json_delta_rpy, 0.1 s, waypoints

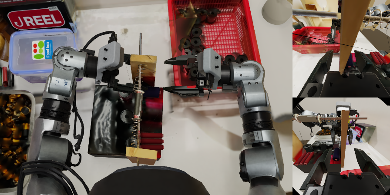R 332 -34 147, 5 99 -14, 100 -5 -2, 57. L 332 24 139, -6 -95 -29, -100 5 4, 54. Camera 107 15 710, 29 0 -96, 1 -100 0

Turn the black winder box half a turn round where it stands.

{"right": {"position": {"x": 0.1, "y": 15.4, "z": -1.0}, "rotation": {"roll": 0.0, "pitch": 0.3, "yaw": 0.3}, "grip": 0.68}, "left": {"position": {"x": 4.5, "y": 10.9, "z": 3.8}, "rotation": {"roll": -0.3, "pitch": -1.9, "yaw": 1.8}, "grip": 0.75}}
